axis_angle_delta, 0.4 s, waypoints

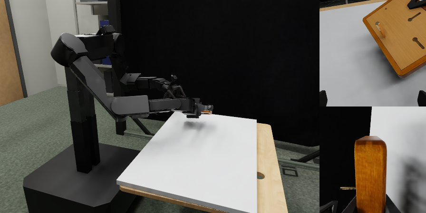R 573 83 110, 20 88 -43, 9 -45 -89, 21. L 424 240 115, 86 -35 -38, -38 -92 1, 89. Camera 784 -1146 581, -31 89 -34, 94 33 0

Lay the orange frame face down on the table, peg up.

right position: -0.4 0.1 -4.0; rotation: 0.75 0.42 -0.51 12.4; gripper: 0.0
left position: 0.0 0.0 0.0; gripper: 9.0
